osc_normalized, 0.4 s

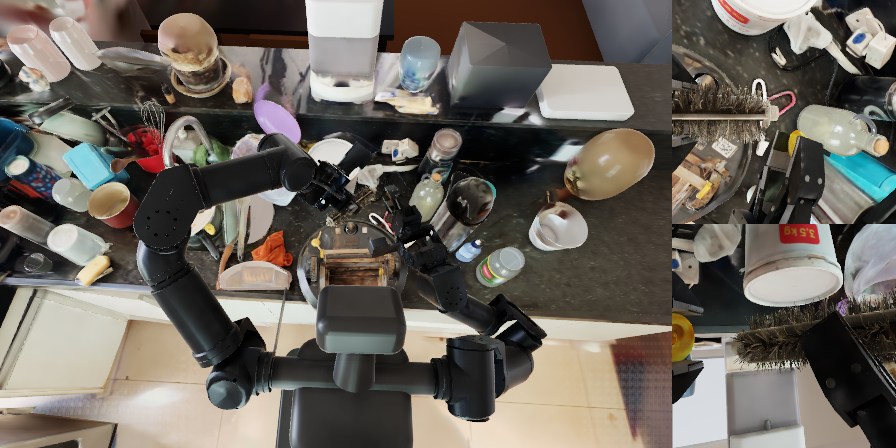R 470 -102 296, 91 39 -14, 17 -4 98, 35. L 426 2 309, 22 -41 -89, -74 -66 13, 33. Camera -9 36 1147, 41 1 -91, 4 -100 1

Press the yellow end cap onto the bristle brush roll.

[0.042, 0.043, 0.043, -0.071, -0.035, 0.037, 1.00, -0.016, -0.029, 0.039, -0.008, 0.013, 0.042, 1.00]
